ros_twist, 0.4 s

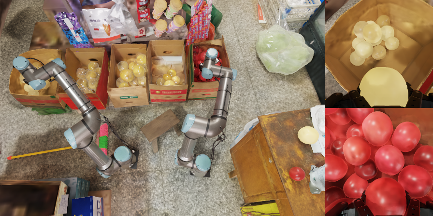R 647 -259 144, 7 -1 -100, -76 -65 -5, 67. L 369 884 327, 21 22 -95, 72 -69 -1, 75. Camera -326 -33 1596, 41 5 -91, 11 -99 0

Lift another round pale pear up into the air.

right_twist: {linear: {x: -0.007, y: 0.002, z: 0.083}, angular: {x: 0.00, y: 0.00, z: 0.00}}
right_gripper: {position: 0.066}
left_twist: {linear: {x: 0.000, y: 0.000, z: -0.001}, angular: {x: 0.00, y: 0.00, z: 0.00}}
left_gripper: {position: 0.045}
